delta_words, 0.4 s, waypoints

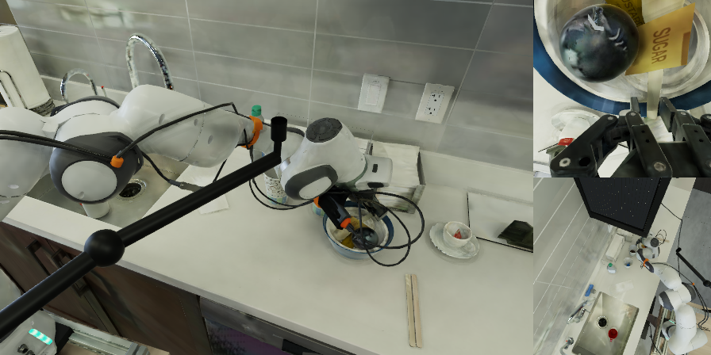R 277 650 615, 50 85 16, -39 6 92, 25. Camera 722, -1 65 76, 100 1 0

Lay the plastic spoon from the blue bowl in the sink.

R left 4 up 1 tipaway 1 ccw 1 open 1
